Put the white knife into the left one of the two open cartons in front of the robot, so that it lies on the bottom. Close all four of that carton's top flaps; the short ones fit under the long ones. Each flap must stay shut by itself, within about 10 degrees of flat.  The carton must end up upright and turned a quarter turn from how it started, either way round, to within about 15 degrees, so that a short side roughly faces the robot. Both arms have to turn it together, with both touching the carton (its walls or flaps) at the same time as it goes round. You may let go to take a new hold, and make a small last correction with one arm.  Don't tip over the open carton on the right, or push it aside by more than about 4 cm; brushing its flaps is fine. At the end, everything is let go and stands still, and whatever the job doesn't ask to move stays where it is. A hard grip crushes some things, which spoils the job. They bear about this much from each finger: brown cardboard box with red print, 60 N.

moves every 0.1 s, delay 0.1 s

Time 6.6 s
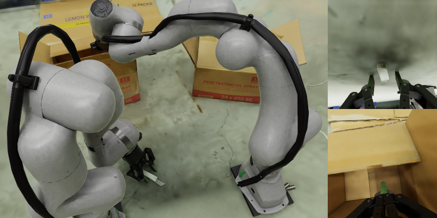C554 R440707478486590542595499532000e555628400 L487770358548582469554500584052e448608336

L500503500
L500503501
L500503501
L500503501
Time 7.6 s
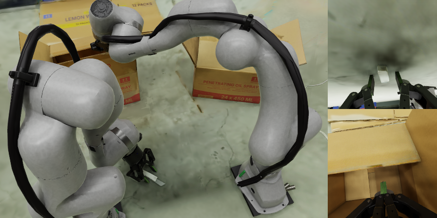C554 R440708478486590542595499532000e555628400 L486771358548582469554500584053e447608338

hold
hold
hold
R495512509499499500500 L500497500500500500460
R490523517 L500495500500500500460
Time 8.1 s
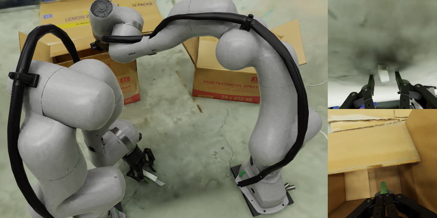C554 R440708478486590542595499532000e554629400 L486770358548582469554500584051e447608337

R490520515 L500496499500500500460
R490511515 L500499499500500500460
R491503517 L500500499500500500469
R490495524 L501500500500500500478
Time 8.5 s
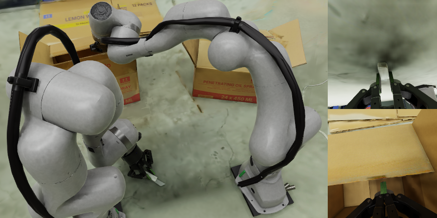C554 R436714485486590542594500533000e551635404 L486769358548582469554500584021e448607335

R490486524 L501500500500500500480
R492471521 L501500500500500500480
R493470521500500500500 L501500500500500500480
R494481519
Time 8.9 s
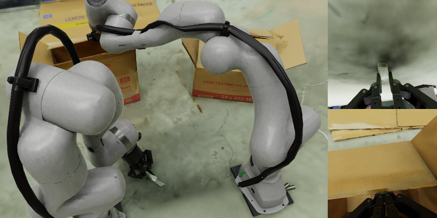C554 R433707494486590542594500533000e547641407 L486769358548582469554500584020e448607334

R497484522503500504500 L501496500
R499481525506500506500 L500491500
R501483525506500506500 L500489500
R502488523505500506500 L497480502
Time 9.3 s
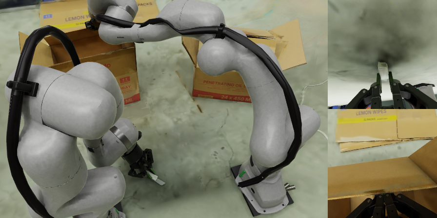C554 R432699504480586547594504533000e546644408 L487767358548582470554499584020e449607329

R500488523506500506500 L497470505
R502488527507500507500 L495462508
R502493517504500504500 L496475503
R501495518504500505500 L495478505
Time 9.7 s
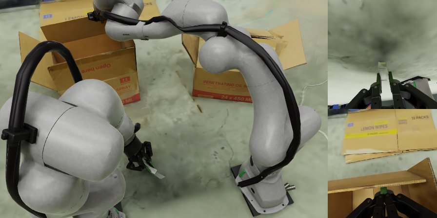C554 R432693513473580554594509533000e548644410 L486755360548582470554499584020e454605310

R500495523506500506500 L494474508
R501494531508500508500 L493463513
R501499521505500505500 L496475506
R504494503502495499500 L494480509499498501490
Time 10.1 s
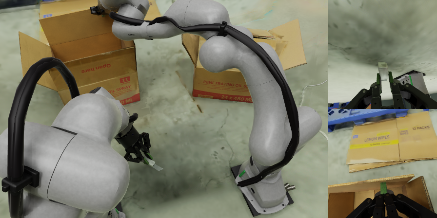C554 R433691523467572561593514535000e549645412 L485744364548582470554499584020e456607297

R507489491500491496500 L491477515
R512486489499489495500 L489467521500498501490
R510493494499492497500 L493478512
R507495493499492497500 L492483512500498500490
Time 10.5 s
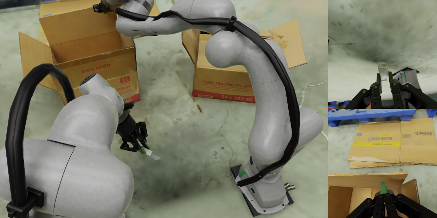C554 R436687521463573558589509545000e554641412 L482734370548583471552500586020e458609292

R507493491500490496500 L490480517
R512487490500489496500 L487471524500497501490
R509491493500492497500 L491480516
R507495493499492497500 L492484515499498501490
